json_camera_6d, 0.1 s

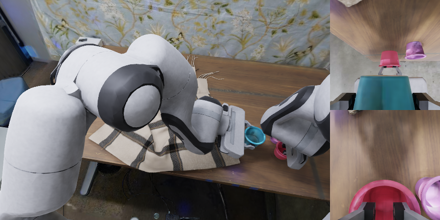R 462 149 809, 1 61 79, 25 -77 59, 20. L 317 99 777, 94 34 7, 24 -77 59, 65. Camera 807, 0 -60 -80
{"right": {"position": [0.462, 0.149, 0.809], "rotation": [-0.968, -0.193, 0.158, 0.249, -0.766, 0.593], "gripper": 0.020}, "left": {"position": [0.317, 0.099, 0.777], "rotation": [-0.252, 0.533, 0.808, 0.242, -0.774, 0.586], "gripper": 0.065}}

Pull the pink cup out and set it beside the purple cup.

{"right": {"position": [0.464, 0.155, 0.820], "rotation": [-0.970, -0.193, 0.145, 0.242, -0.773, 0.587], "gripper": 0.051}, "left": {"position": [0.317, 0.099, 0.777], "rotation": [-0.251, 0.534, 0.808, 0.241, -0.774, 0.586], "gripper": 0.061}}
